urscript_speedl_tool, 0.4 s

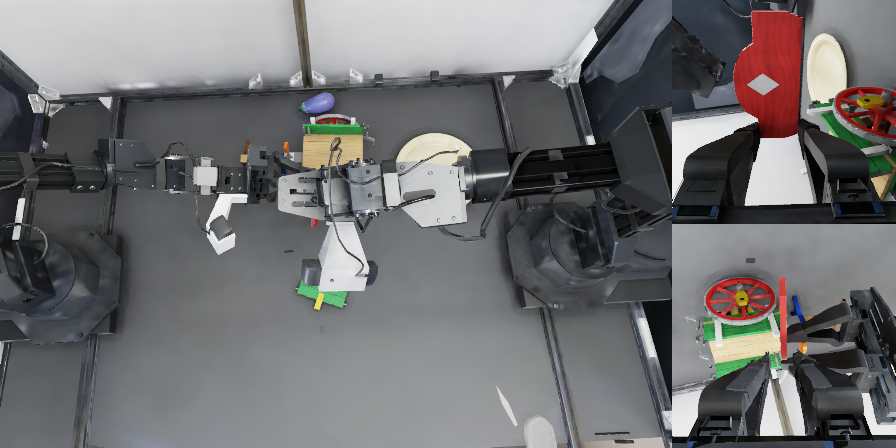R -28 587 235, -26 91 33, -97 -25 -6, 17. L -51 632 281, 97 25 6, -25 97 -4, 29. Camera 810, -1 95 31, 100 1 0

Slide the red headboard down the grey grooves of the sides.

speedl(in_tool([0.000, 0.000, 0.001, 0.00, 0.00, 0.00]), a=5) # right
rq_move(183) # right
speedl(in_tool([-0.002, -0.002, -0.001, 0.01, -0.01, 0.01]), a=5) # left
rq_move(255) # left
